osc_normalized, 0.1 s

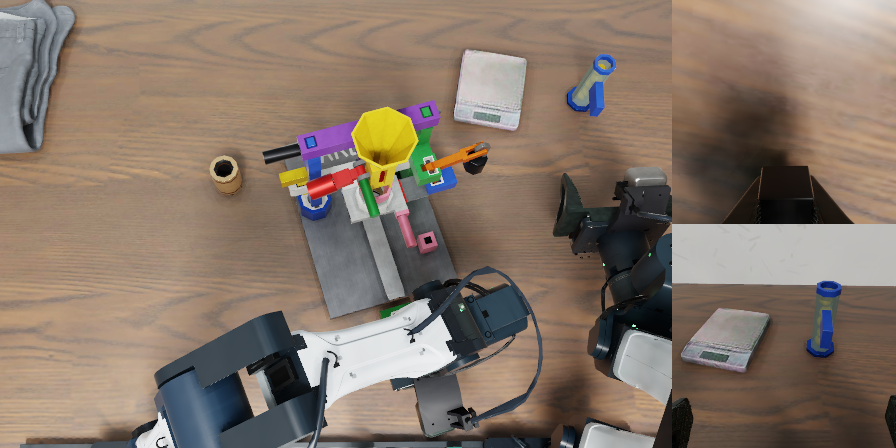R 351 -308 138, 97 4 -23, 4 -100 1, 91. L 133 -71 34, -1 0 -100, -29 96 1, 18. Camera 22 38 925, 33 0 -95, 0 -100 0

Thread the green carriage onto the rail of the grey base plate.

[0.000, 0.000, 0.000, 0.000, 0.000, 0.000, -0.99, 0.000, 0.000, 0.000, 0.000, 0.000, 0.000, 1.00]
